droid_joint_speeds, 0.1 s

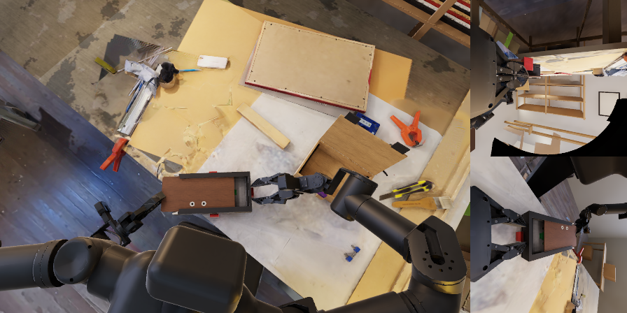R joints 65 -130 -33 -109 -55 -18 42, 320 -63 57, -30 70 -64, 92 40 0, 44. L joints 90 65 3 -134 117 -25 -55, 184 240 65, 90 -44 0, 0 -1 100, 4. Camera 158 -38 957, 27 9 -96, 36 -93 1

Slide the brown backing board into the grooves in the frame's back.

[0.00, 0.00, 0.00, 0.00, 0.00, 0.00, 0.00, 0.59, -0.15, -0.02, -0.15, -0.04, -0.07, -0.04, 0.10, 1.00]
